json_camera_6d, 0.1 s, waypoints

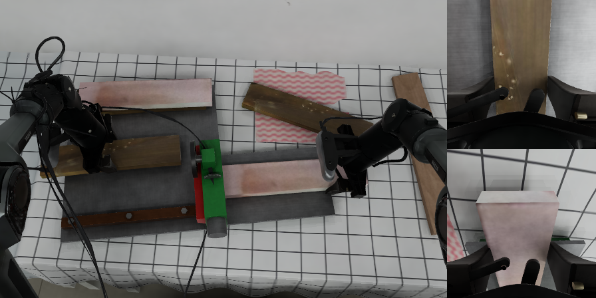R 213 51 897, -37 43 82, 7 90 -44, 62. L -234 10 915, 22 45 87, 9 87 -48, 64. Camera 876, -2 -43 -90
{"right": {"position": [0.213, 0.051, 0.897], "rotation": [0.925, 0.104, 0.365, 0.071, 0.897, -0.436], "gripper": 0.062}, "left": {"position": [-0.234, 0.010, 0.915], "rotation": [0.971, -0.186, -0.149, 0.094, 0.873, -0.479], "gripper": 0.064}}

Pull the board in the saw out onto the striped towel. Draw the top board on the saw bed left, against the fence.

{"right": {"position": [0.243, 0.045, 0.895], "rotation": [0.930, 0.093, 0.355, 0.079, 0.893, -0.443], "gripper": 0.049}, "left": {"position": [-0.231, 0.016, 0.903], "rotation": [0.971, -0.186, -0.147, 0.104, 0.891, -0.442], "gripper": 0.049}}
